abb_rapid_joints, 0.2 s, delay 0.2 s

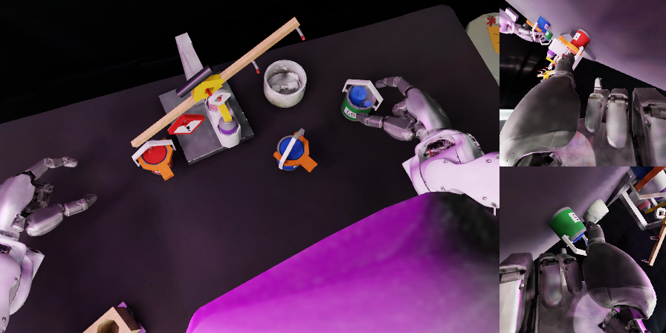R joints 55 -61 -6 96 -60 -58 -19, 483 -272 54, 59 49 -64, -64 77 0, 72, tips -51 -58 196, -49 -146 201, -24 -81 96, -2 -80 90, 17 -88 80. L joints 53 -72 9 80 -65 -16 21, 481 317 93, 22 -74 -64, 96 28 0, 65, tips -50 61 189, -50 142 195, -24 86 93, -4 87 86, 15 92 76. Camera 187 88 795, 31 -10 -94, -31 -95 0
T_ROB_R: MoveAbsJ [55.2,-61.1,-6.1,95.9,-60.2,-57.7,-18.8], vmax, fine, tool0;
T_ROB_R: g_MoveTo 72.2;
T_ROB_R: Set_thumb [-51.5,-58.2,196.0];
T_ROB_R: Set_index [-48.9,-146.2,200.7];
T_ROB_R: Set_middle [-23.5,-80.7,96.0];
T_ROB_R: Set_ring [-1.9,-80.4,89.5];
T_ROB_R: Set_little [16.9,-87.8,80.3];
T_ROB_L: MoveAbsJ [53.3,-71.6,9.0,79.5,-64.5,-15.6,20.5], vmax, fine, tool0;
T_ROB_L: g_MoveTo 64.6;
T_ROB_L: Set_thumb [-49.9,61.4,188.7];
T_ROB_L: Set_index [-49.9,142.2,194.8];
T_ROB_L: Set_middle [-24.2,86.4,93.0];
T_ROB_L: Set_ring [-4.4,86.5,86.1];
T_ROB_L: Set_little [14.6,91.9,75.9];

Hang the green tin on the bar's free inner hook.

T_ROB_R: MoveAbsJ [51.0,-60.1,-1.7,94.5,-62.3,-57.5,-20.2], vmax, fine, tool0;
T_ROB_R: g_MoveTo 75.0;
T_ROB_R: Set_thumb [-51.3,-58.7,196.1];
T_ROB_R: Set_index [-48.5,-145.4,200.8];
T_ROB_L: g_MoveTo 67.0;
T_ROB_L: Set_thumb [-49.6,62.2,188.8];
